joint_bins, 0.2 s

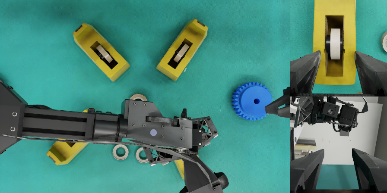R joints -39 -48 85 -60 -68 -53, -13 -226 235, -25 96 12, -8 -15 99, 36. L joints -6 36 -23 -12 69 63, -94 -67 77, -21 -10 -97, -42 91 0, 42. Camera -1 13 722, 2 0 -100, 1 -100 0

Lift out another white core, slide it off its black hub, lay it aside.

126 128 128 127 127 128 145 128 129 127 127 130 128 0
